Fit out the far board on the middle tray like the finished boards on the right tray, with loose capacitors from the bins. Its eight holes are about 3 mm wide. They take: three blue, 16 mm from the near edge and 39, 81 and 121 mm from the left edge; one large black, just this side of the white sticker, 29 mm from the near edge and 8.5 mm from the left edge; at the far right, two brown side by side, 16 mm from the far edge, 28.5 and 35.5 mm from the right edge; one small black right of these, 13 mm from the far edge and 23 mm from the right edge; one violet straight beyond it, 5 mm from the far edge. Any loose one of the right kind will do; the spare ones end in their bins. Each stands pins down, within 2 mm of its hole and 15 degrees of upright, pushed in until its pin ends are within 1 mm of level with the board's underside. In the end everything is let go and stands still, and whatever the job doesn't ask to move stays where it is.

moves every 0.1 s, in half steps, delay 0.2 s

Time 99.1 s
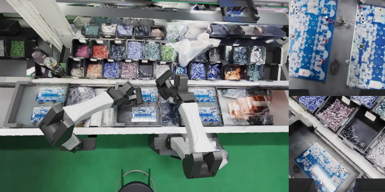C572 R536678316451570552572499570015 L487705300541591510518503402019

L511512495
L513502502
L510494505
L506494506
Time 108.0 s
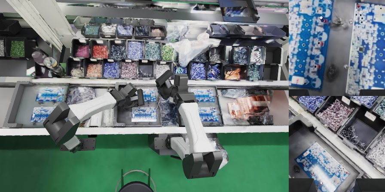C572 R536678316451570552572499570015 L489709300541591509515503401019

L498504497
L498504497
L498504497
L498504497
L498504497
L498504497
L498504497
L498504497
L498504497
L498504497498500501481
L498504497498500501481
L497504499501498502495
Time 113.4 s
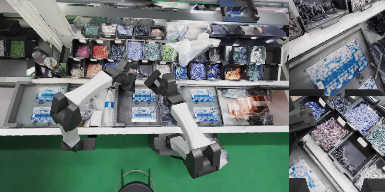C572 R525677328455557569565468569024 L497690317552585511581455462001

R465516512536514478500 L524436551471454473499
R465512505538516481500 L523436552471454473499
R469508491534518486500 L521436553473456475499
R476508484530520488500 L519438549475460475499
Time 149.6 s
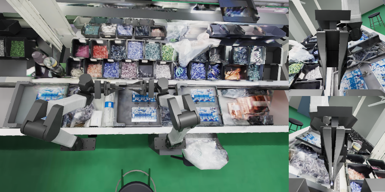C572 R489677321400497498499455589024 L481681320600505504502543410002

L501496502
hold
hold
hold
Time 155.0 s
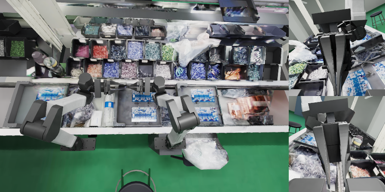C572 R485679322400500503503470595002 L481679322600504506503544410025

R510482569475542497498
R512484565474542495498
R513488563472542494498 L497500499
R515488559474542492498 L488500500
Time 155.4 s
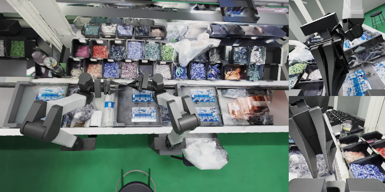C572 R487684328402508519518491598002 L481679322600504506503544410025

R517488558477542493498 L480500498
R519490554478542490498 L474494500498500501500
R522492550478542490498 L471484499496502500500
R522490547479542489498 L502472511489500502500
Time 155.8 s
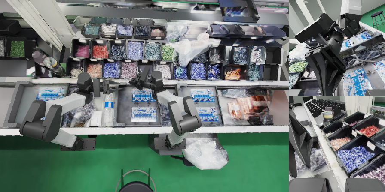C572 R490688334408520534537510592002 L479680322600505506504542409025

R523488545479542489498 L535456523485500502500
R524486539481540488498 L562468528480496505500
R524484535484538489498 L577496525474494507500
R520480532490532492498 L569526521470492509500
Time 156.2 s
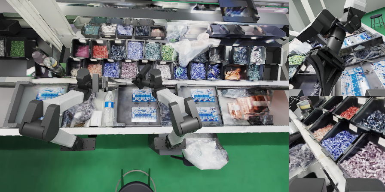C572 R494694338418536546555523580002 L479679325600508506503532405025

R520480528492530491498 L564554517462488512500
R522480524491530489498 L563560515463486513500
R521480522491528489498 L565556514468488513500
R524478523493530488498 L561562511472488512500
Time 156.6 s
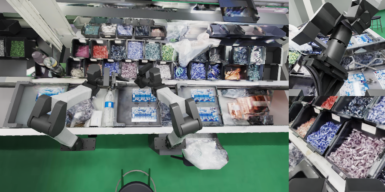C572 R498697339429548552568528568002 L490682327599513505502518402025

R529478520492532486498 L555570508476488510500
R526476519494528487498 L541566505480488510500
R531476516493532485498 L529550501485490507500
R536478513491536482498 L521530503493492504500
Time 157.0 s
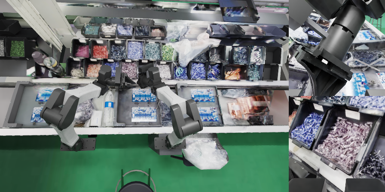C572 R503700338440560554579529554002 L499692328598519505504505400025

R545478508488540477498 L515514505497494502500
R549476507490540476498 L511508503
R554472507493542474498 L510506501
R559468504492542472498 L509504499
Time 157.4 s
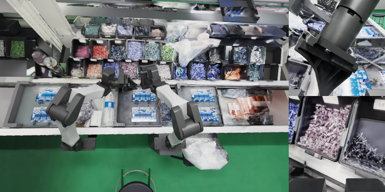C572 R510702336457573553589526537002 L501697328597522507507500400025

R560464498494542471498 L509504499
R560462498497540469498 L509504499
R542462507505528478498 L507504500
R537466510507524481498 L504504500
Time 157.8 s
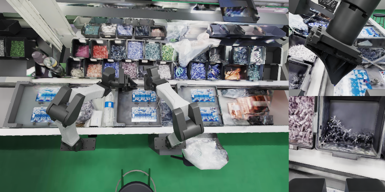C572 R519703331479585548598514517002 L502697328597522507508500400025

R536470506506520482498
R531472504505518485498
R522480512508512490498
R513484518510508494498
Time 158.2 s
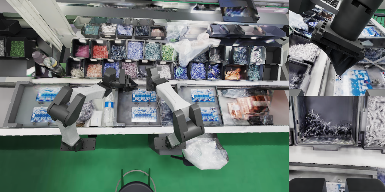C572 R525702328494589546600504505002 L502698328597522508508500400025

R511490517509506495498
R510490513507504496498
R510496508505502497498
R510500508
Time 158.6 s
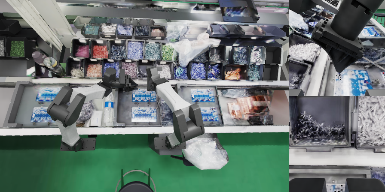C572 R527702329499588548600501502002 L502698328597522508508500400025

R510504505
R514508500
R518510498
R520512497
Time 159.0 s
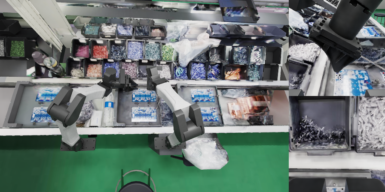C572 R526702331498587550600501502002 L502698328597522508508500400025

R520512497
R517512497
R516512495
R516510495
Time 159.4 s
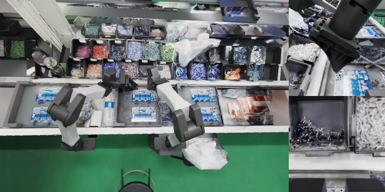C572 R527702331498586550600501501002 L502698328597522508508500400025

R516510495
R514508496
R514508496
R512506497
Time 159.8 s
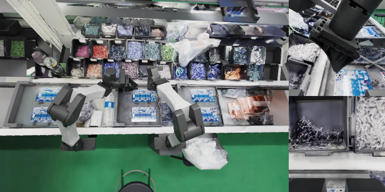C572 R527702331498586550600501501002 L502698328597522508508500400025

R508506497
R504504500
hold
hold
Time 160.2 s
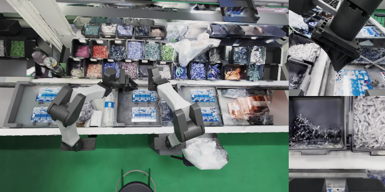C572 R529703331499587550600500502002 L502698328597522508508500400025

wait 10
R501502502500498500498
R503506501501496497498
R503508501
R501510497
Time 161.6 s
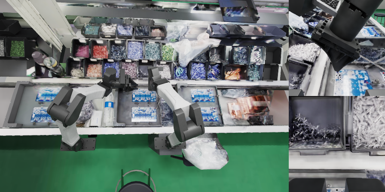C572 R529704331500587550600499502002 L502698328597522508508500400025

R502512496
R501512494
R500510496
R501508497
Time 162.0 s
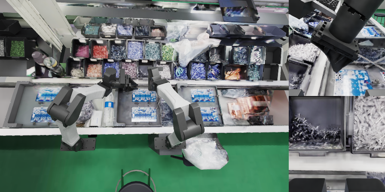C572 R529705331500586550600499503002 L502698328597522508508500400025

R501506497
R501506497
R500506496
R500506496
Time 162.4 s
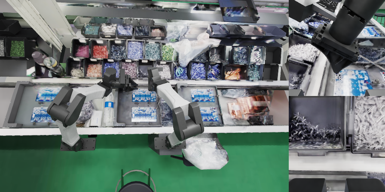C572 R529706331500587550600499503002 L502698328597522508508500400025

R500506496
R500506496
R500508496
R501508494497498499498
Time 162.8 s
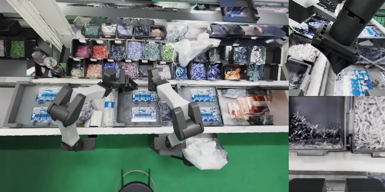C572 R529706331500587550600499503002 L502698328597522508508500400025

R500506496
hold
hold
hold
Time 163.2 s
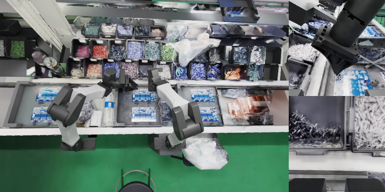C572 R529707331500587550600498503002 L502698328597522508508500400025

R499502498 L500500500500500500488
L499498503500500500488
L501496509498496501500
R500502500 L500494514495492503500
R500500500497498499522 L500488526493486507500
R500500500498498501522 L501482539494480509500
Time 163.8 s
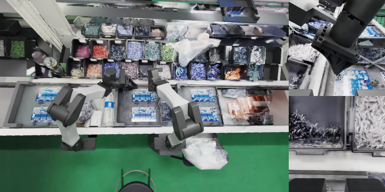C572 R529707331500587550600498503002 L502698328597522508508499400013

R498500501500500500517 L501470556496474509500
R497492507 L500466561495470510500
R497492507 L498470562495468510500
R496492505 L497470563495468510500
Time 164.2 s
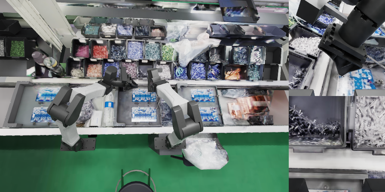C572 R530708330501588548600497504025 L502699331595529512515493401013

R497492507 L493474561495466510500
R496490505 L492480559496466512500
R496486505 L488486557494466513500
R497482507 L488486557494466513500
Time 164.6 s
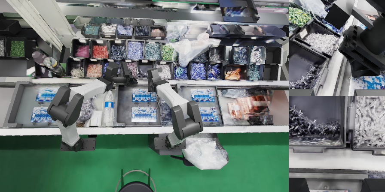C572 R530708330501588548600497504024 L501697337591536523528489405013

R496472505 L486488558494464513500
R496464505 L484492554492464514500
R494446499 L482498551492464514500
R495430491507500503500 L479498550492466514500
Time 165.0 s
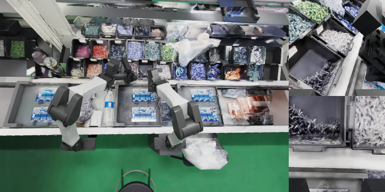C572 R530708330501588547600497504024 L499696343584543533542487410013

R493420488509500504500 L478498551495466515500
R491420489510500505500 L477496550495464515500
R491440494509500504500 L476496548495464515500
R489460497508500502500 L474496545495464515500
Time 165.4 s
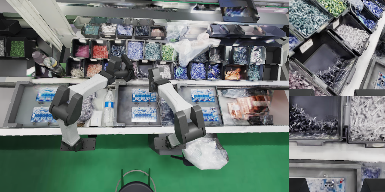C572 R531701326501589546600496504024 L497697348575552541555486418013

R489474502507500503500 L472496543495464515500
R489478502 L470494542496464517500
R491478501 L470494542498464515500
R491478501 L469494541500466514500
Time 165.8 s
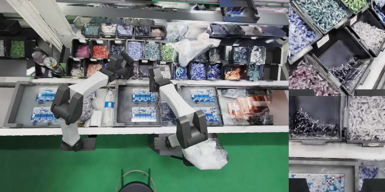C572 R531697326501588547600497504024 L493697352564560548567487427013

R491478501 L467498537498466515500
R492480503 L466502535499466517500
R493486504 L474498530500472512500
R498494504 L476500526502476511500
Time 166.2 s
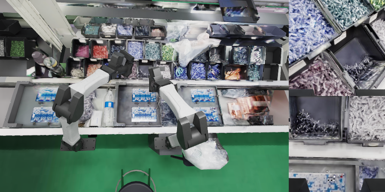C572 R530696326500588548600498504024 L489698355552566554577491437013

L479500523502478511500
L479502520500478512500
L483500518501482509500
L484500519501482506500
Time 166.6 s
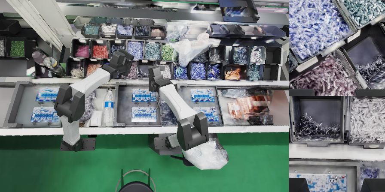C572 R530695326499587549600499504024 L486700357543569558583495445013

L483500518503482508500
L483498518501484506500
L486498516501486506500
L488496515501488506500
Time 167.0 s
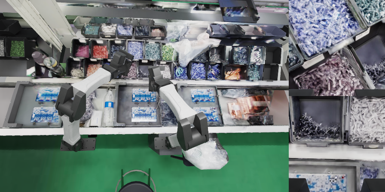C572 R530695326500587549600498504024 L484701358537571560586498450013

L491492515502490503500
L494490513504492502500
L496490512504492502500
L496490512503492501500
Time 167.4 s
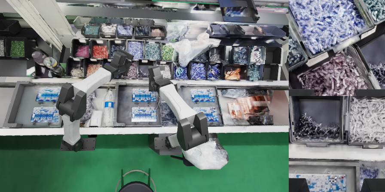C572 R530695326500587549600498504024 L483702359534572560588499452013

L496490512503494501500
L496492509
L496496505
hold
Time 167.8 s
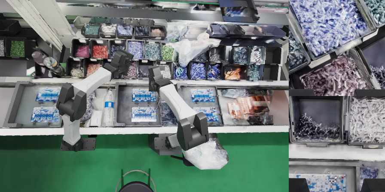C572 R530695326500587549600498504024 L483701360532572562589500454013

hold
hold
hold
L499502503
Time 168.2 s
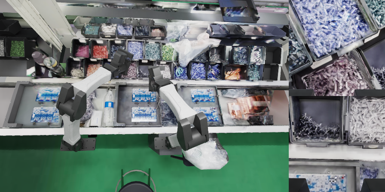C572 R530695326500587549600498504024 L483701360532572562589500455013

L501502506
L504506514
L505508520
L507508519500498500500
L505506516
L503504517
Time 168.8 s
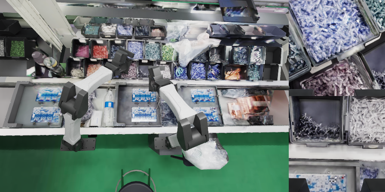C572 R530695326500587549600498504024 L484702362531572562589500455013

L503504517
L503504517
L502504511
L501504509
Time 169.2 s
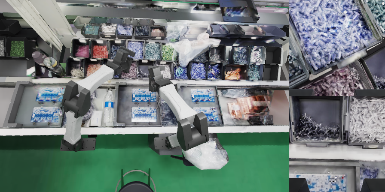C572 R530695326500587549600498504024 L485703365531572562589500455013

L501504509
L500502507
L498502504
hold
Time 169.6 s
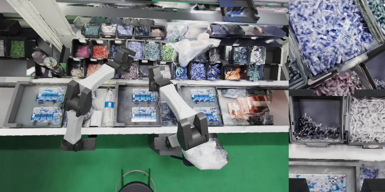C572 R530695326500587549600498504024 L486703366531572563589500455013

hold
hold
hold
hold
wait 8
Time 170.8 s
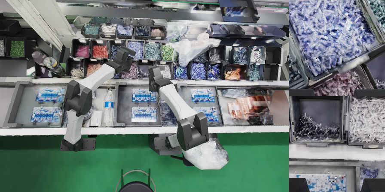C572 R530695326500587549600498504024 L486703367531572563589500455013

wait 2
L502502499
L503504501501502502500
L504508500
L504512500
L504512500
L504512500
L503512498
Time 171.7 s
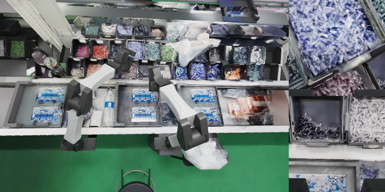C572 R530695326500587549600498504024 L486705367531572562589500455013

L502512496
L501512494
L501512494
L501510494
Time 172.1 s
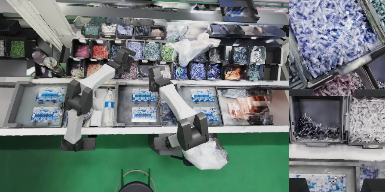C572 R530695326500587549600498504024 L486705367531571563589500455013

L501510494
L500510493
L497512492
L497512492
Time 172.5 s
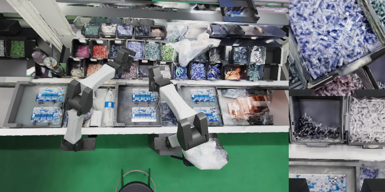C572 R530695326500587549600498504024 L486705368531571563589500455013

L496512493
L497508495
L497506495
L497506495
